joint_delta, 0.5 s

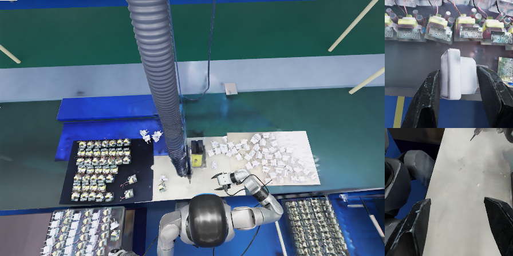R joints -7 -57 16 -33 21 18 69, 151 -72 103, -14 79 -59, 99 17 -1, 51. L joints 50 17 54 16 -71 20 9, -164 476 -17, -4 70 -71, 100 6 0, 33. Camera 67 52 1064, 39 -3 -92, -6 -100 0

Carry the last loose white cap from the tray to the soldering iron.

R500500500500500500500499 L504497504492497501502467
